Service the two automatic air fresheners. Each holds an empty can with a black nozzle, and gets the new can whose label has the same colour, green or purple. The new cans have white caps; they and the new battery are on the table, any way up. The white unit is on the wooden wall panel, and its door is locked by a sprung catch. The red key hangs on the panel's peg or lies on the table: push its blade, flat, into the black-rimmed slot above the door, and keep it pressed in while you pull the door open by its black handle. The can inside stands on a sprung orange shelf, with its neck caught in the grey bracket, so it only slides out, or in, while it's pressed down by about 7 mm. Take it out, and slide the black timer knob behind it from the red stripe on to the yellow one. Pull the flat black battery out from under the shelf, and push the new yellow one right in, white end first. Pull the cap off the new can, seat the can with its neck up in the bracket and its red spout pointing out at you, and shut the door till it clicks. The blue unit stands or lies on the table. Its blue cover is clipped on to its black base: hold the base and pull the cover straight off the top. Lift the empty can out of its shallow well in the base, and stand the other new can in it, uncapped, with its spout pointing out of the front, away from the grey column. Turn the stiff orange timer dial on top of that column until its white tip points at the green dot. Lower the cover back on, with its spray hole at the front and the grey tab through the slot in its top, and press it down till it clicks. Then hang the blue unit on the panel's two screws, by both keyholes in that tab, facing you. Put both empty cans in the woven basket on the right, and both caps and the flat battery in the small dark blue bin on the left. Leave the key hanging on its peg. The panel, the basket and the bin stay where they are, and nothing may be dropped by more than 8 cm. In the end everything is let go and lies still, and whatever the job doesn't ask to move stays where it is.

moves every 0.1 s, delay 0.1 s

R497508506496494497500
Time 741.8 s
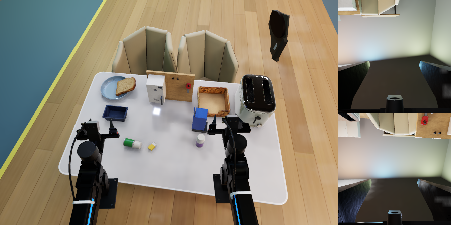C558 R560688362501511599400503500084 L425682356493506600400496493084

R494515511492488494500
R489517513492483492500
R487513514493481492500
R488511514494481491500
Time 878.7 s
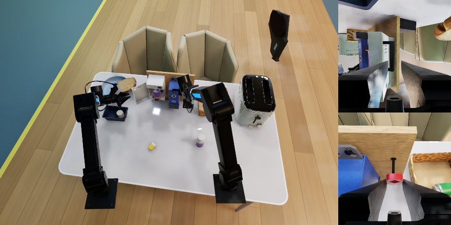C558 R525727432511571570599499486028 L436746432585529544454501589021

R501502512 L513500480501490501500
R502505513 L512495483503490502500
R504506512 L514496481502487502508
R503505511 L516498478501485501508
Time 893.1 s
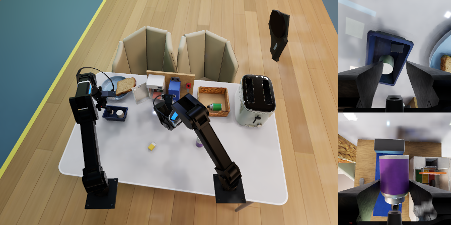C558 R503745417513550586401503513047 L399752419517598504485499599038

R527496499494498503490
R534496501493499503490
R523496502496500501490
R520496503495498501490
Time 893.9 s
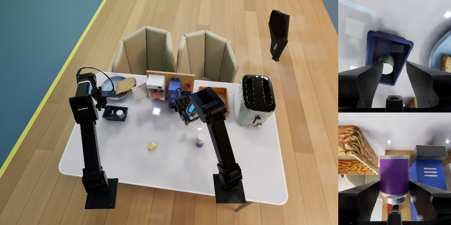C558 R525747417509565575401501511047 L399752419517598504485499599038

R530497514492497501490
R529495518493497501490
R530496520494498501490
R529497520494497501490
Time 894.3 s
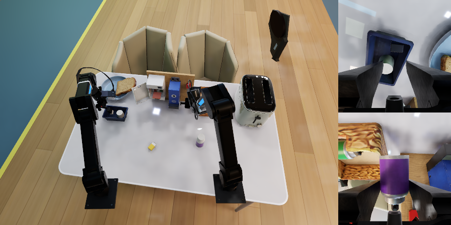C558 R539747423507574566400501510047 L399752419517598504485499599038

R518499512495498501490
R518500513495498501490
R520499519494497501490
R527498523494497501490
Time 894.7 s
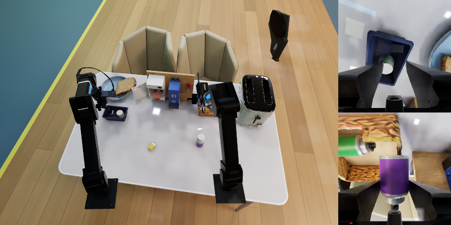C558 R548748429505580560400500507047 L399752419517598504485499599038

R522498516496499500490
R519500515495498500490
R520500519494497501490
R527499523493497502490
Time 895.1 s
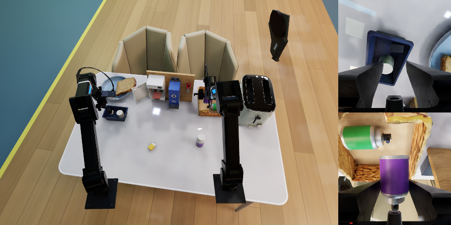C558 R557749436504584554400500506047 L399752419517598504485499599038

R523499515495499500490
R520502513494498500490
R520503518492497501490
R521502518493497502490
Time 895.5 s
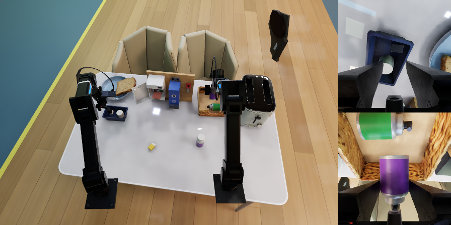C558 R566750442503588548400501506047 L399752419517598504485499599038

R516513507491499501490
R503524500489499501490
R494530496488498501490
R494530496488499501490
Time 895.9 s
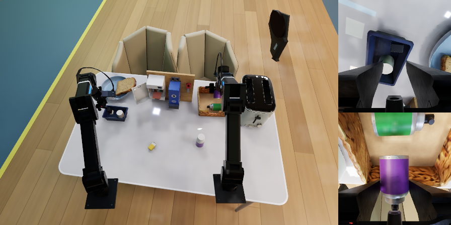C558 R572758445502594535400500506047 L399752419517598504485499599038

R496521499490499501490
R499515498492500501490
R499507497495500501490
R499503498
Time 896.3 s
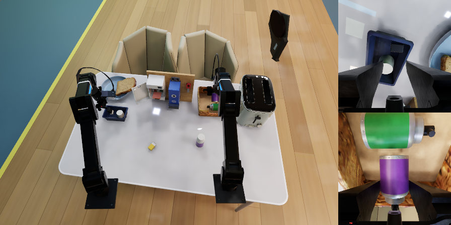C558 R571765444501597525400500505047 L399752419517598504485499599038

R499499500500499501514
R499497502501499501514
R499497502501499501511
R499496503
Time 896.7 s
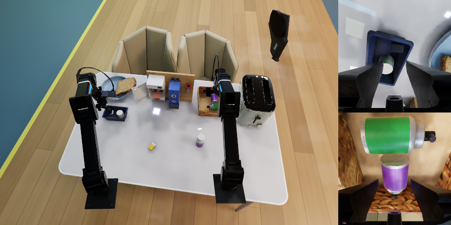C558 R572766444501597524400500505059 L399752419517598504485499599038

R498496503
R499497502
hold
R500482500506500500500
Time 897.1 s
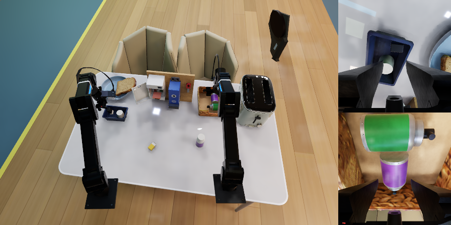C558 R571765445501597525400499505059 L399752419517598504485499599038

R500466500512500499500
R500452510519500499500
R500451513520500499500
R501473507512500500500
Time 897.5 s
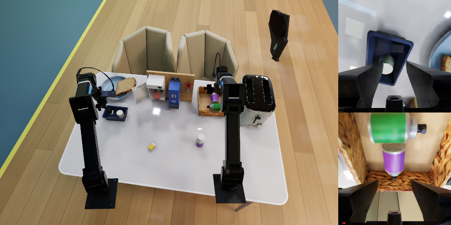C558 R571751444502592540400500504059 L399752419517598504485499599038

R500491504505500500500
hold
R499502500
hold
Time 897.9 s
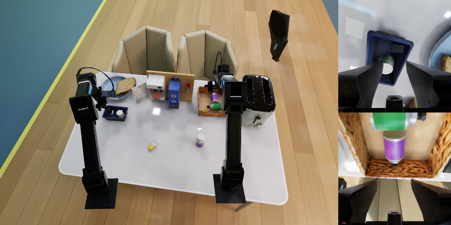C558 R571749445502590544400500504059 L399752419517598504485499599038

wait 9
R489500489503500500496
R479499479507500500500
R472494479510500500500
R481488493510500499500
R483489493510501499493
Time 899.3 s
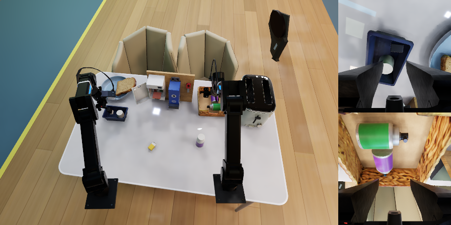C558 R561750436500587550400499503056 L399752419517598504485499599038

R482491485510502499493
R475492481511502499500
R481491491509501500500
R482490492509501500494
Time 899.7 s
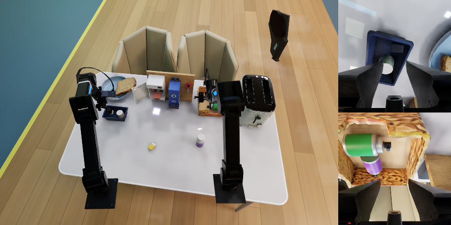C558 R552750429501582558400499503050 L399752419517598504485499599038

R481490487510502499494
R472491483512501499500
R479491492509501500500
R482490494510502500494
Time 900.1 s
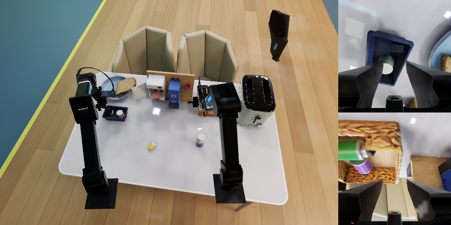C558 R543750422501576565400499502044 L399752419517598504485499599038

R480490491511503499494
R469491486512501499500
R479490493509501500500
R481489496510502500494
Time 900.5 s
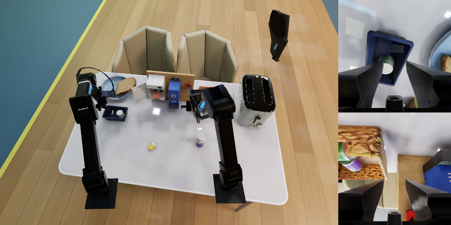C558 R533749418501568573400500502039 L399752419517598504485499599038

R478490495512503500494
R466491490513501500500
R479494494508501500500
R482493498509503500494
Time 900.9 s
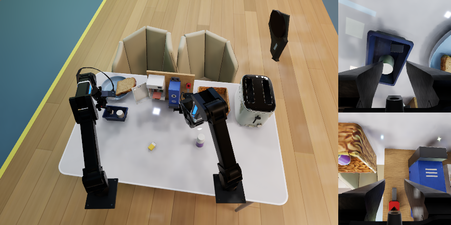C558 R522747415500559581400499501034 L399752419517598504485499599038

R477494499511503500494
R465494496513501500500
R477493498510501500500
R480491502510503500494
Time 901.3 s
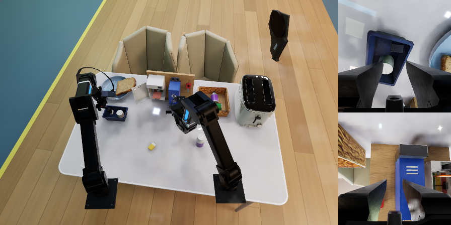C558 R513747414501550587400499501029 L399752419517598504485499599038

R475491505511503500494
R467492503512502500500
R466493506513502499500
R469493511513502499500
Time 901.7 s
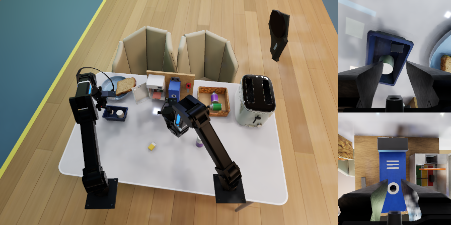C558 R499745416502535594400498503023 L399752419517598504485499599038

R470493512512502498500
R470492514512502498500
R470493516511502498500
R471494518511502498500
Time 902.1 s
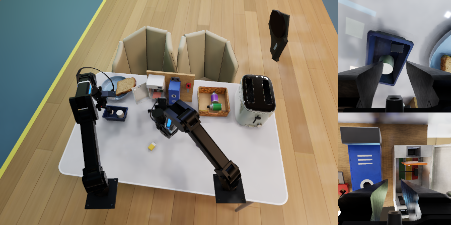C558 R487743421502522598400498503023 L399752419517598504485499599038

R484496512507502498495
R485497513506501498494
R479495520508501499500
R478497520508501498500
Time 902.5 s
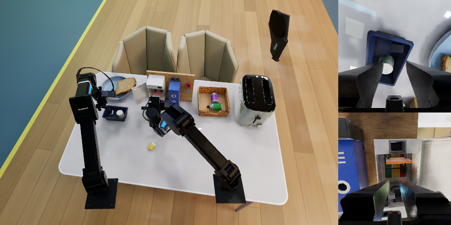C558 R476742429503509600400497503018 L399752419517598504485499599038

R488499520504501497500
R497501522501501497500
R501501522
R503503515
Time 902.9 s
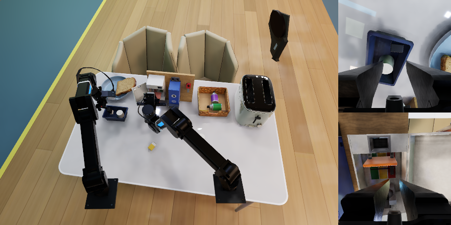C558 R472741437503504600400497504018 L399752419517598504485499599038

R502504512
R500502511
R500502511
R501502507
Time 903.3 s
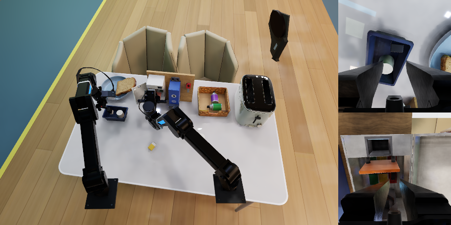C558 R472741441503504600400498503018 L399752419517598504485499599038

R502503506
R501503507
R501502506
R501502506
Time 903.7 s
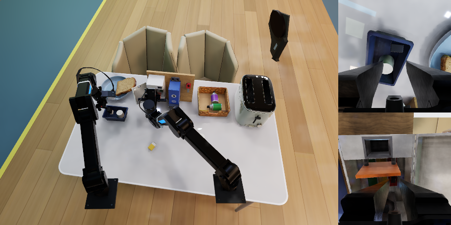C558 R473742443504505600400498504018 L399752419517598504485499599038

R501502508
R502502507
R503503504
R501502501
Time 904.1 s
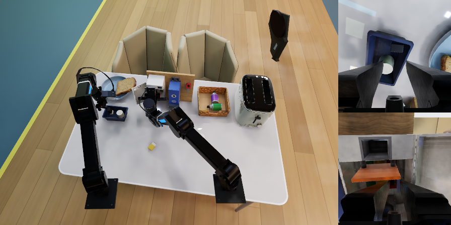C558 R473742445504505600400498504018 L399752419517598504485499599038

R501502501
R501502501
R501501501
hold
R500501501500500499482
R500501500500500499482
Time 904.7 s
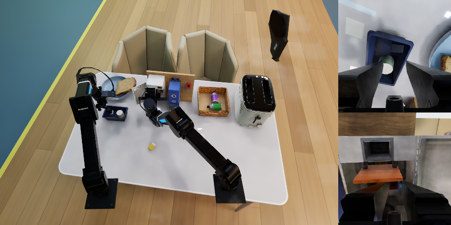C558 R473742445504505600400499504008 L399752419517598504485499599038

R500501500500500500493
R500501500500500500492
R500500500500500500492
R503501500
R507501499
R506501499
R506501499
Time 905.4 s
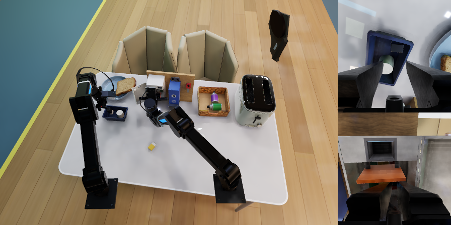C558 R475742445504505600400499504008 L399752419517598504485499599038

R507501499
R507501499
R507501499
R508501499
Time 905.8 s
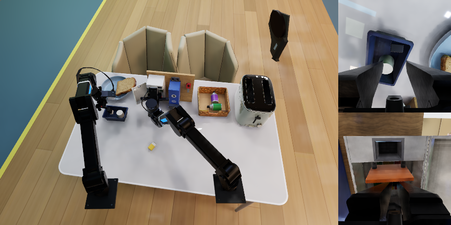C558 R477742445504504600400499504008 L399752419517598504485499599038

R507501499
R504501499
R502501500
hold
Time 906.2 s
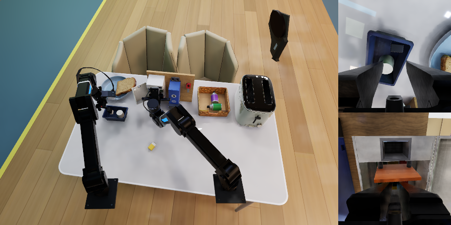C558 R478742444504504600400499504008 L399752419517598504485499599038

hold
hold
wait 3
R501501500500500499514 L509501493500497501500
R500501500500500499512 L517503487500494501500
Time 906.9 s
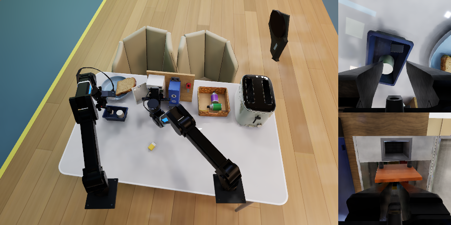C558 R479742444504505600400499504011 L400753417518598502484501599038

R500500485500500500509 L520500489501493502500
R498498470 L519498494503493503500
R497492474502501502500 L511498495502494503500
R498488477502500502500 L515499491501492503500
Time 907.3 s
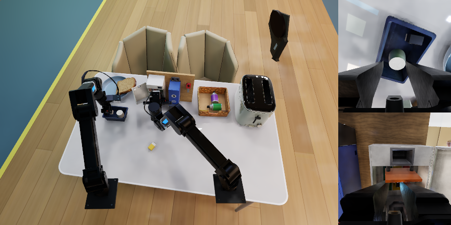C558 R479745436503508600400502502019 L409754411516599503477501597038

R505487478501499502500 L521500485500490503500
R509487478 L527500482500489503500
R504488487502500503500 L518499492502493502500
R511487489500497502500 L516499492502492502500
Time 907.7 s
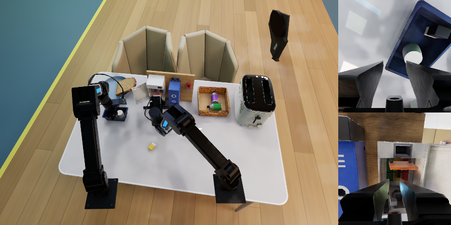C558 R481744429501509600400503501019 L418755404513599502468502595038

R521486488498494500500 L519500486501489502500
R526483487498493501500 L526501481500488503500
R516485494500495502500 L519499491501493502500
R514486493499494502500 L516499492502492502506
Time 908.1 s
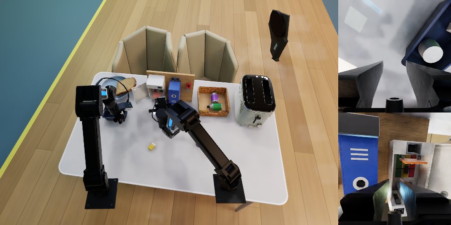C558 R491742424495515599400506494019 L427756397511599502458503591038

R519487488497492500500 L519499487502489503506
R525484487496491500500 L527501481500488503500
R517485494499495501500 L520499491501493502500
R514486493499494501500 L516499491501492502500
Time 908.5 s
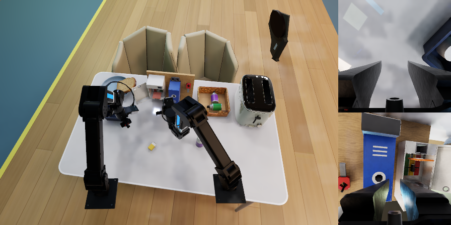C558 R499739419486523596402507484019 L435757390508600501449503586043

R519487488497492500500 L519499486501489503500
R526484487497491499500 L528501481501488503500
R517486494500495500500 L519499490502492501500
R502489499502497501500 L516499492502492501500
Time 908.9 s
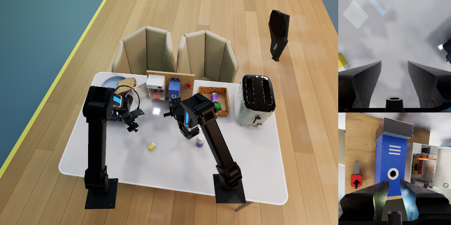C558 R508738414478530593403507475019 L444759383505600501440503580043

R495491501503498501500 L520499488501490502500
R496491501503499501500 L526500483500490503500
R498491502503500501500 L519499489501492502500
R498491502503500501500 L513499493502492502500
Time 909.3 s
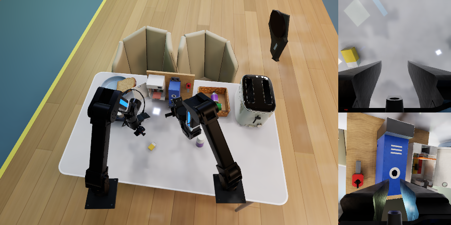C558 R507737414476530592404507473019 L452759376503600499433503574043

R498493502 L511499494502492502500
R499495501 L513499493502494501500
R500497501 L511498495502495501500
R501498501 L507498498502495501500
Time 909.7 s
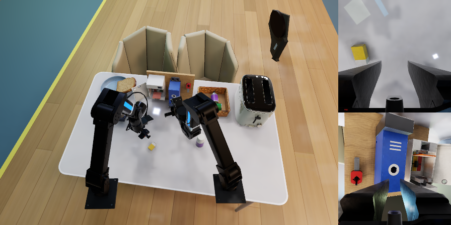C558 R507736414476528593404507473019 L456760373502600499427502569043

L506498499502496501500
L505498499502497501500
L505497499502497501500
L505497499502497501500
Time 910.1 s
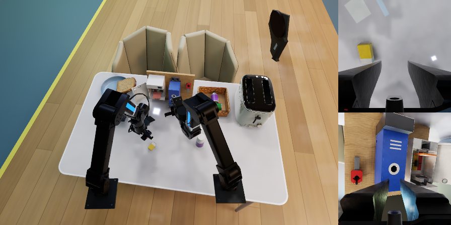C558 R507735414476528593404507473019 L459760371501600499425502566043

L504498500502497501500
L502498501502498501500
L500498503
L499497503
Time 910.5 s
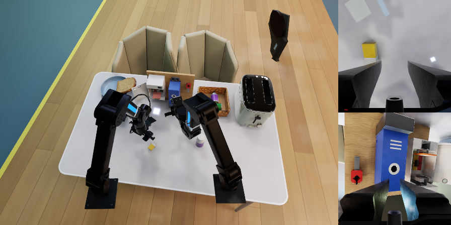C558 R507735414476528593404507473019 L460760370501600499423501564043

L499497503
L499497503
L499497503
L499498503
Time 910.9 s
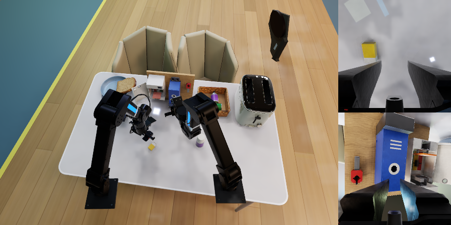C558 R507735414476528593404507473019 L460760370501600500423501564043

L499499502
hold
hold
R509498495499499500500 L511507492
R518496491498498500500 L521513484
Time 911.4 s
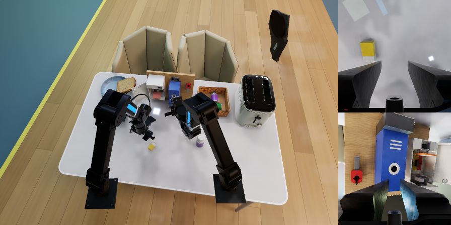C558 R508735413476528593404507473019 L461760370500600501423499564043

R516496492 L522514483
R518496491499497500500 L520516483
R521495487498495499500 L522519483
R514495492499496499500 L516514488
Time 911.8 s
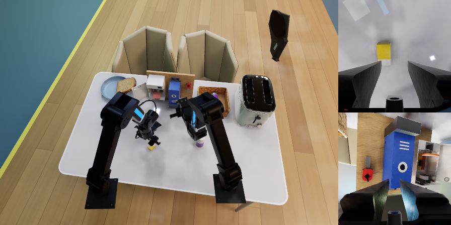C558 R516734409474531591405507470019 L470766363500600501424499564043

R503497497 L507515494
R497501498 L500519500
R497501498 L499520499
R498500499 L500515501
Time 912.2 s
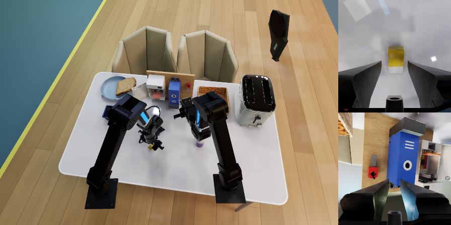C558 R518733409474531592405508470019 L472772361500600501423500564043

R498501499 L500510502
R498501499 L500507501
L499504500500500500460
L499502500500500500460
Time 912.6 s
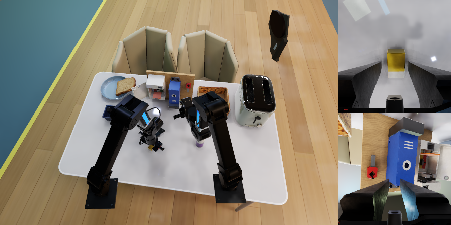C558 R518733409473531591405507469019 L472774361501600501423500564028

L499502499499500500471
L499502499499500500474
L499502499499500500474
L499502498499500500474
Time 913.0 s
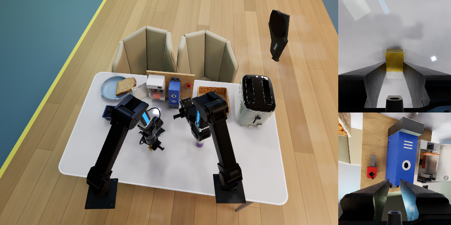C558 R518733409473531591405507469019 L472774362501600501423500564026

L500490499
L500478500499499500490
L504473514500494500490
L507476528501490500490
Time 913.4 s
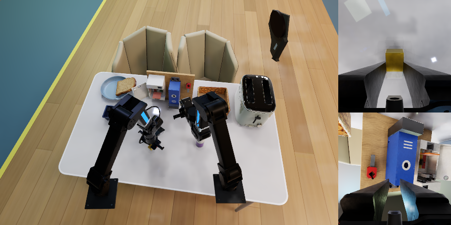C558 R518733409473531591405507469019 L473769363500600501422500563026

L506483527500490500490
L503491528499492501490
L502498531499493501490
L501501533499493501490
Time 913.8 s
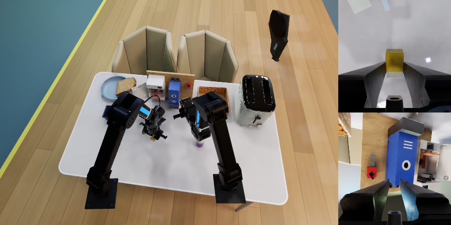C558 R518733409473531591405507469019 L476765376501600502416500554026

L501502533499494501490
L502503534499495500490
L501504534499495500490
L500503520499496501490
